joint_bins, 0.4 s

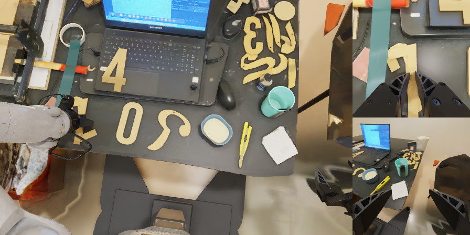R joints 4 51 -30 -120 51 8 33, 256 -429 179, 76 27 -58, 34 -94 1, 89. L joints 151 47 -87 -112 -138 -8 12, 334 345 15, 30 0 -96, 2 -100 1, 20. Camera 157 -7 998, 22 3 -97, 14 -99 0

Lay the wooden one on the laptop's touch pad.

128 128 128 128 128 128 128 253 124 131 127 121 126 127 132 0
